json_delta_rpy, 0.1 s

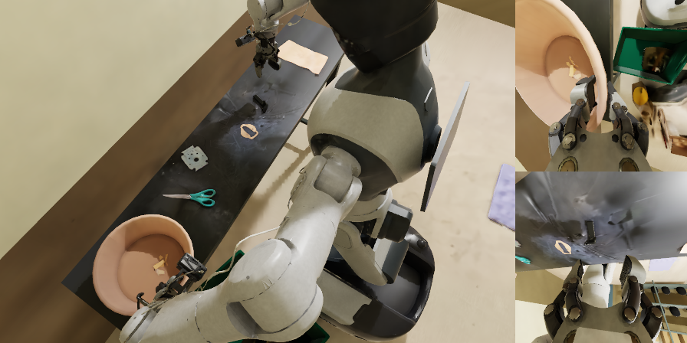R 412 -208 125, -12 15 -98, -30 -95 -11, 70. L 217 571 97, 29 -39 -87, -94 4 -33, 15. Camera -25 559 996, 25 -40 -88, -85 -53 0

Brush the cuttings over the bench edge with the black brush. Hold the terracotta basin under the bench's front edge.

{"right": {"position": {"x": -0.1, "y": 0.4, "z": 0.0}}, "left": {"position": {"x": 14.5, "y": 1.8, "z": -9.2}, "rotation": {"roll": 0.2, "pitch": -0.4, "yaw": 0.4}, "grip": 0.00}}
